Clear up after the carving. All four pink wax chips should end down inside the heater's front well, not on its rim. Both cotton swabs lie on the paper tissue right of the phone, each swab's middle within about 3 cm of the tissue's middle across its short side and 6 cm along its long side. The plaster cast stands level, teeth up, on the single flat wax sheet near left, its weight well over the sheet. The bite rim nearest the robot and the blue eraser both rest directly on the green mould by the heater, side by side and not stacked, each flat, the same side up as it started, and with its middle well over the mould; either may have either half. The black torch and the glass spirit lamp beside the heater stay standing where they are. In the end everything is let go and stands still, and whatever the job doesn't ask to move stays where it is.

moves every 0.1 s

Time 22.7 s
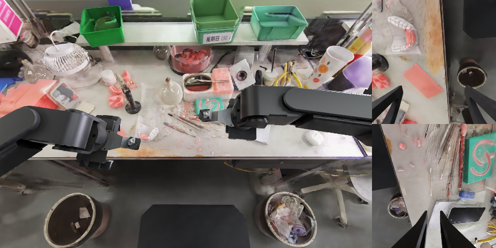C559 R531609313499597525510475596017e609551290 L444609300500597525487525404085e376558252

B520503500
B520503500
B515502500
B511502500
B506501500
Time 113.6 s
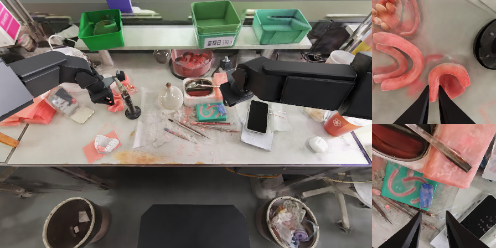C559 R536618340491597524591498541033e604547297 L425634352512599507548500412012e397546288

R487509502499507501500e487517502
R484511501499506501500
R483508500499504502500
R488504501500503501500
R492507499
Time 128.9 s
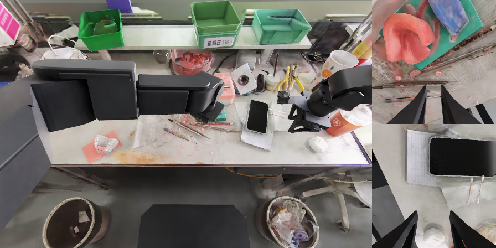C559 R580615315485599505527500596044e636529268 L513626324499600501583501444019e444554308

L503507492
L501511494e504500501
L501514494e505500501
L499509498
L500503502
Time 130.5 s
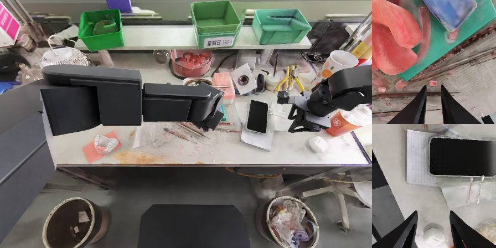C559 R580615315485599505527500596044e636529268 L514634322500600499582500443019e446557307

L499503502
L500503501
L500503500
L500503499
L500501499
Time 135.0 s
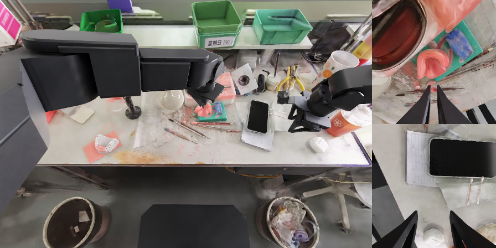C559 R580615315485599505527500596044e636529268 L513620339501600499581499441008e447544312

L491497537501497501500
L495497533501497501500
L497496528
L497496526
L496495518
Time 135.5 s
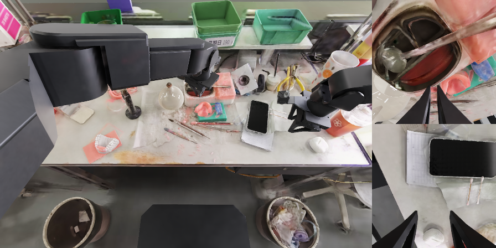C559 R580615315485599505527500596044e636529267 L511621351499600500581501442008e451542312

L498497515
L500499512
L501500512
L500500509e507493502
L500501506e506493502
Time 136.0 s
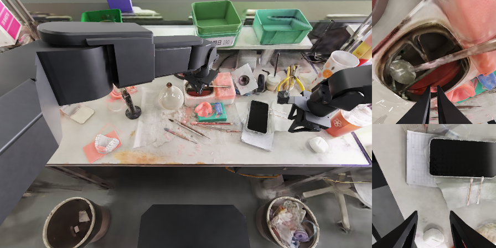C559 R580615315485599505527500596044e636529267 L511623355500600499582499443008e454542313

L498502505
L499502504
L499503502
L499501501500500500514
L500501500499500500511
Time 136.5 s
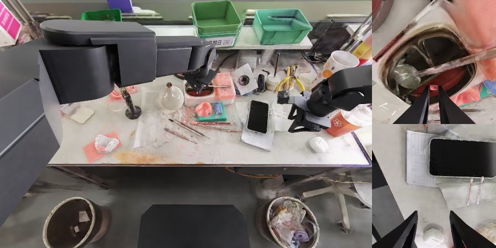C559 R580615315485599505527500596044e636529267 L510624357500600501582501443016e455541313

L500501499499500500506
hold
hold
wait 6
L500492500
L500484500
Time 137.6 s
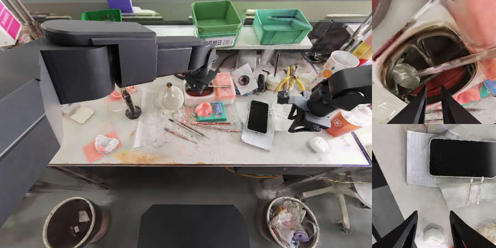C559 R580615315485599505527500596044e636529267 L510624356499600499582500443019e455541313

L499481499
L496480500
L487487492
L476493485
L466498479
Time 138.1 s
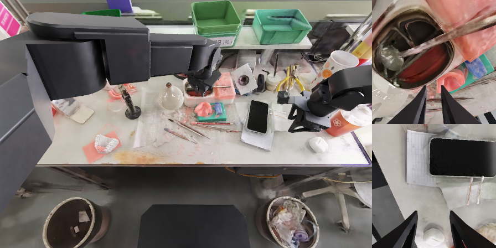C559 R580615315485599505527500596044e636529267 L511619349500600499582500442019e451539313

L466501475
L472502479
L473506476
L470507475
L467508471
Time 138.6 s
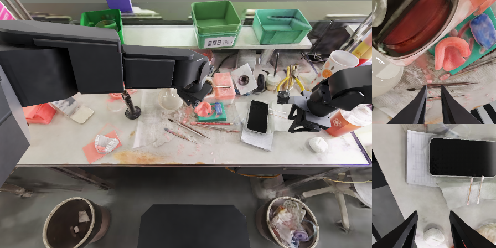C559 R580615315485599505527500596044e636529268 L503621336500600499582499442019e439541311

L467510471
L469509472
L473506480
L476508485
L478509490
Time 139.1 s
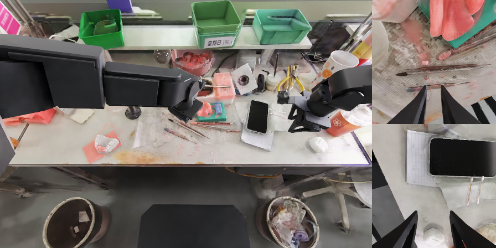C559 R580615315485599505527500596044e636529268 L497625325501600499581499441019e431544308

L479508492
L480510498
L483510504502497501500
L483512505501497501500
L483509504
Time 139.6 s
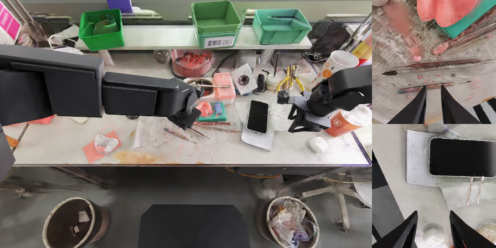C559 R580615315485599505527500596044e636529268 L496629321502600498580497441019e430547307

L482507508501497502500
L483507509502497502500
L483509509502497502500
L483510507501497502500
L484508507501497502500
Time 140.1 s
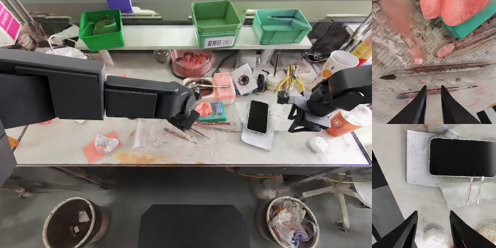C559 R580615315485599505527500596044e636529268 L495632321501600498581498441019e430549306

L486505507502497502500
L487502507502498501500
L488501506
L487501506501498501500
L487501507501497502500
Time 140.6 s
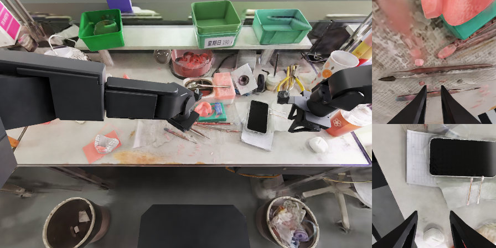C559 R580615315485599505527500596044e636529268 L495633321501600498581498441019e429549306

L487501507501497502500
L488501506
L489500504
L493500503
L498499502
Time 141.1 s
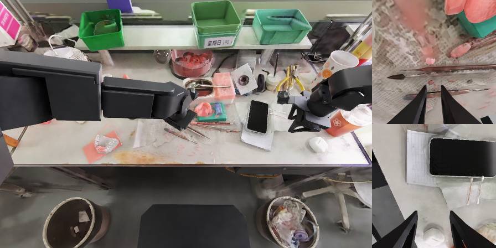C559 R580615315485599505527500596044e636529268 L492634323500600499582499443019e428549306

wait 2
L499500502
L498501504
L498502503
L499503502
L500503500
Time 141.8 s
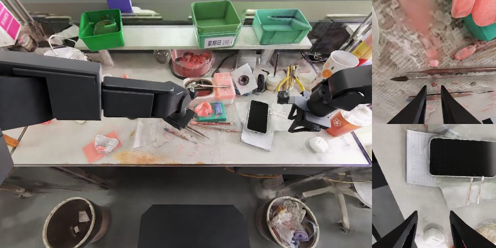C559 R580615315485599505527500596044e636529268 L492634324500600500582500443019e428549306

L500504499
L501503498
L501502499
hold
hold
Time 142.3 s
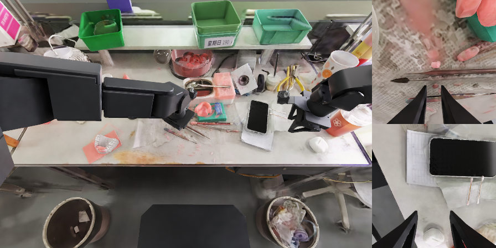C559 R580615315485599505527500596044e636529268 L491635324500600499582500443019e428550305

L502500498
L502500498
L502500499
L502500499
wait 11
L500501500
L500502500
L500504500
L499504500
L499503501501500500495
L500501501501500500495
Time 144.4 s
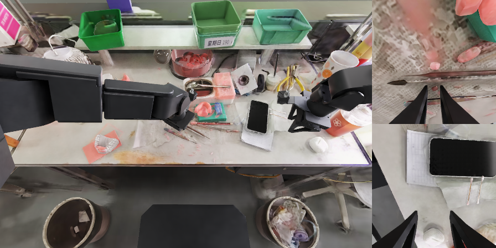C559 R580615315485599505527500596044e636529268 L491636324500600500582500443015e428550305

L500501500500500500493
L500501499499500500494
L500501499499500500495
L500501499499500500495
L500501499500500500495
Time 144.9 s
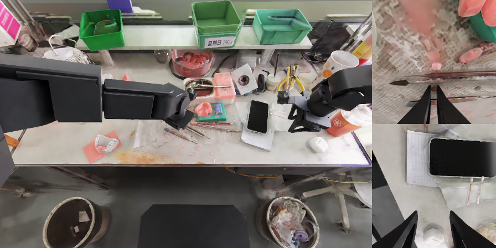C559 R580615315485599505527500596044e636529268 L491636324500600500582500443007e428550305

L500501499500500500495
L500501498499500500506
L500501498
L500501498
hold
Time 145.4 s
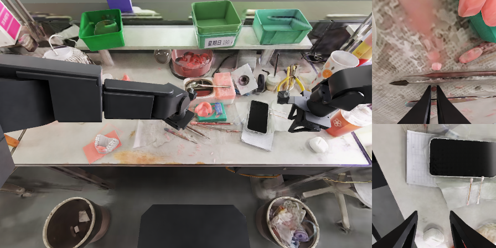C559 R580615315485599505527500596044e636529267 L491636324500600500582500443007e428550305

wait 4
L500492499
L500484499
L504472505
L506463511
L510464522
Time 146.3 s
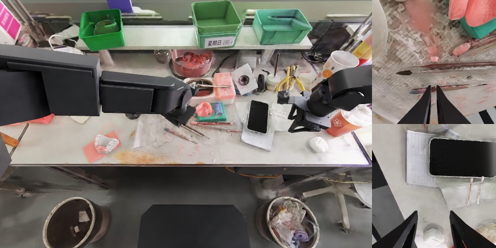C559 R580615315485599505527500596044e636529268 L492629325499600498582500442007e429546307

L516469527
L521479533
L528484537
L528487534
L526487535
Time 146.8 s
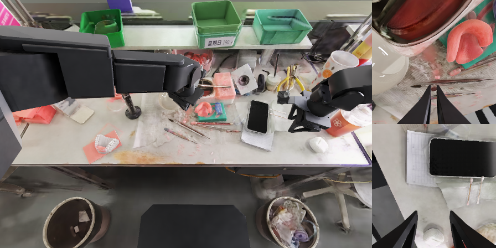C559 R580615315485599505527500596044e636529268 L499623338499600498581500442007e436541310

L525488537
L526488536
L524489532
L521491527
L519491523
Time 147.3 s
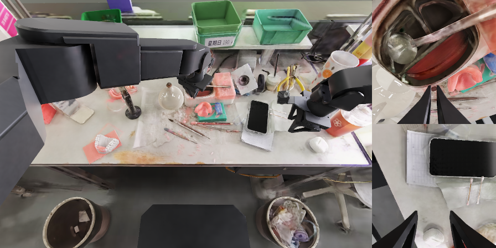C559 R580615315485599505527500596044e636529268 L506622350499600499582500442007e448540313

L516491516
L515493513
L514495511
L516496510
L515496507
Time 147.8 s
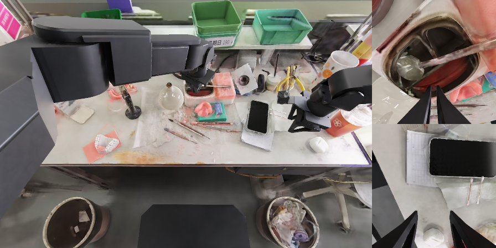C559 R580615315485599505527500596044e636529267 L508622356498600500582501443007e453540313

L513498504
L512501501
L512503499
L512504498
L512501498500501499514
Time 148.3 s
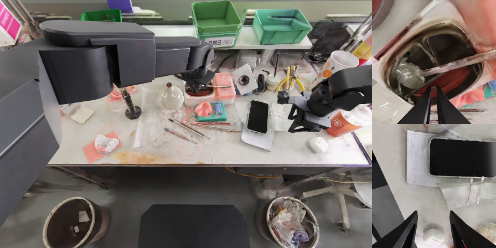C559 R580615315485599505527500596044e636529267 L509625357499600499582501443009e455541313

L511498499500501499512
L512496499501501499508
L512496499
L512496498
L513496497
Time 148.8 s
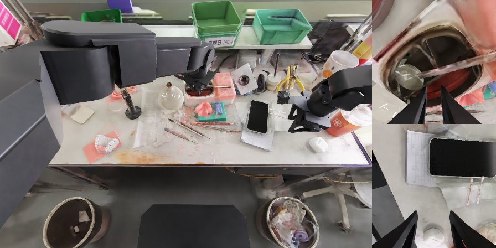C559 R580615315485599505527500596044e636529267 L510625357499600500582501443019e456541313

L510497498
L505497500
L501498501
L501498501
hold
L500491500
L501484500
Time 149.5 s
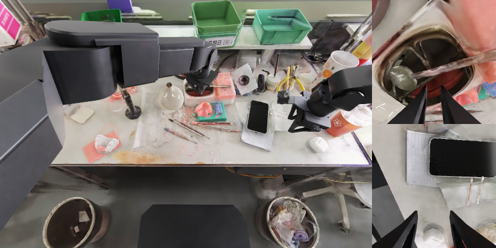C559 R580615315485599505527500596044e636529267 L512624356499600500582501443019e456541313

L500480498
L495482498
L486491488
L475497483
L464502477
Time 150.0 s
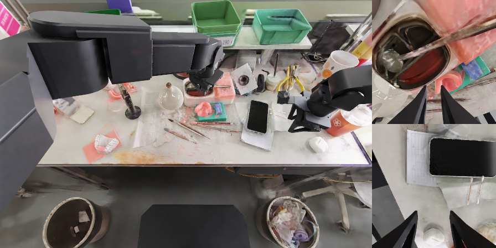C559 R580615315485599505527500596044e636529268 L513618350500600501581501442019e452538313

L463505473
L470505476
L471511474
L468514472
L467514474
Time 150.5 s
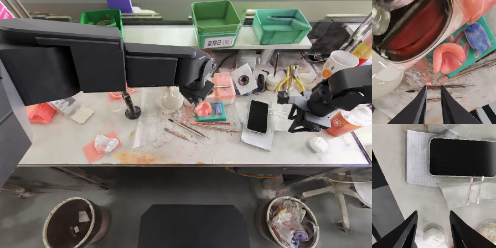C559 R580615315485599505527500596044e636529268 L506619339501600501582500442019e441540312

L469517479
L474518484
L475516488
L477518493498498502500
L480517500
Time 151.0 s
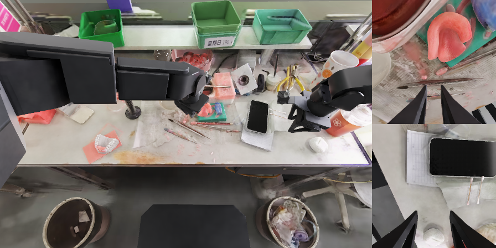C559 R580615315485599505527500596044e636529268 L503624331502600500581498441019e436544310

L479518502500497502500
L478518503500497503500
L479513503499497503500
L480511504500497503500
L482512504500497502500
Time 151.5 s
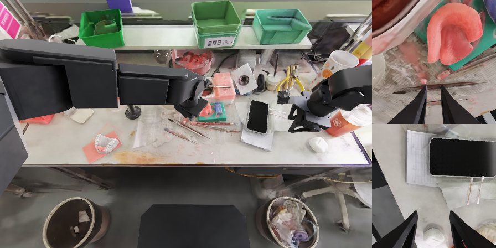C559 R580615315485599505527500596044e636529268 L502629331502600500580498441019e436546309

L482514503500497502500
L482515502499497502500
L483512503499497503500
L484509503500497503500
L486507503
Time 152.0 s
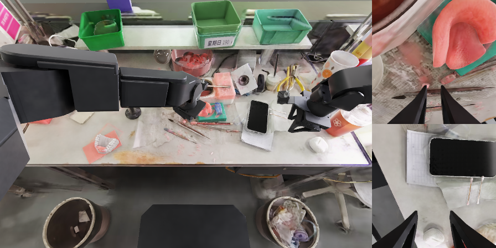C559 R580615315485599505527500596044e636529268 L501632331502600500581498442019e436548308

L486506501
L486506501
L487506501
L487505501
L488504502
L489503503
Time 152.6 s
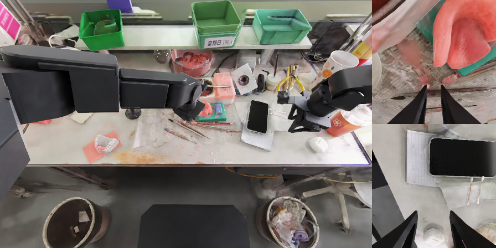C559 R580615315485599505527500596044e636529268 L500633331501600500581499442019e436548308

L490502503
L492501502
L497500500
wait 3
L499501500
L499502500
L499503500
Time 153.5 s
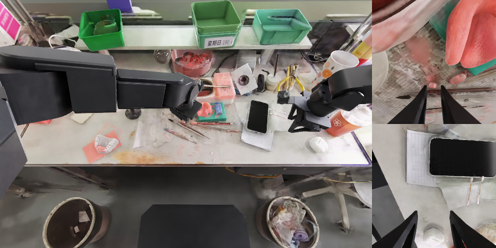C559 R580615315485599505527500596044e636529267 L498634331500600500582500443019e435549308

L499504500
L499503501
L500503501
L500502501
hold
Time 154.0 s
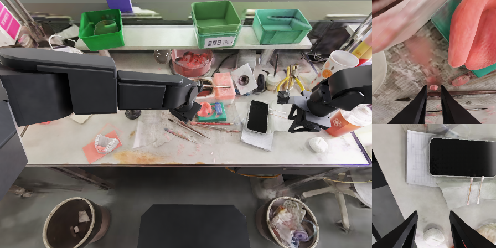C559 R580615315485599505527500596044e636529268 L497635331500600499582500443019e435549308

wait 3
L501501500
L501502500
L501503500
L502504500
L502502500500501500495
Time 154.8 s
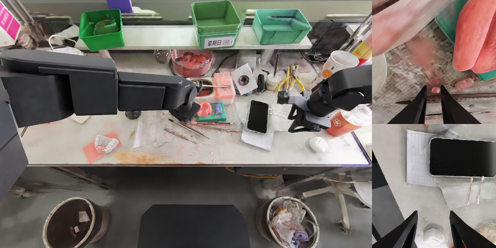C559 R580615315485599505527500596044e636529268 L496636332500600500582500443018e435550307

L503500499500501500495
L503500499500500500493
L503501499500500500494
L504500498500501499495
L504500498500501499495
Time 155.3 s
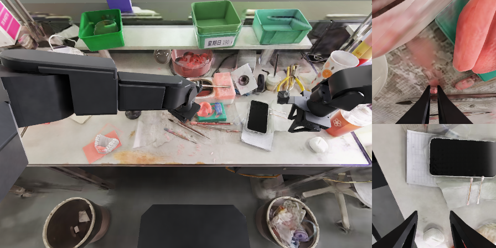C559 R580615315485599505527500596044e636529268 L496636332500600500582500443009e435550307

L503500498500500500495
L503501498500500500495
L504500498499501499506
L503500498
L502501499
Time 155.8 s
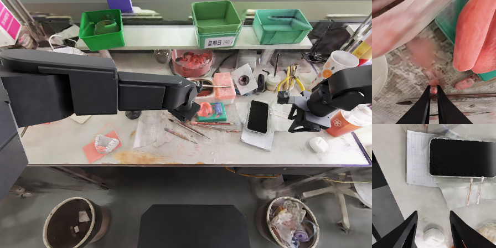C559 R580615315485599505527500596044e636529268 L497636332500600500582500443009e435549308

L502500499
L502501499
L502500499
L502500499
L502500499
L502491499
L502482499
L504468504
L506457509
L507458520
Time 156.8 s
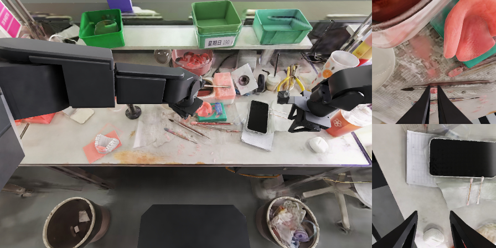C559 R580615315485599505527500596044e636529268 L498628332499600499581500442009e435545309

L509464526
L513476532
L519483539
L525487532
L528488529
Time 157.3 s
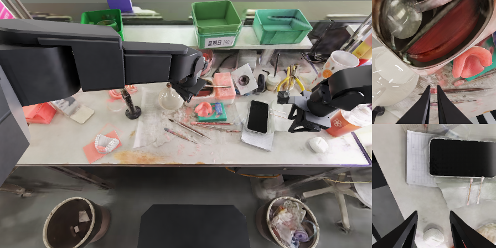C559 R580615315485599505527500596044e636529267 L501622345499600499582500442009e440540312

L524491526
L522491526
L519490518
L518492514
L518494512
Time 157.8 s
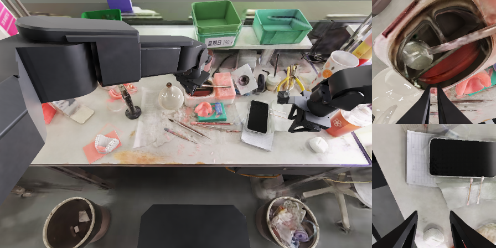C559 R580615315485599505527500596044e636529267 L504622354498600499582501443009e448540313

L520495510
L520496507
L517497504
L515500501
L516502498
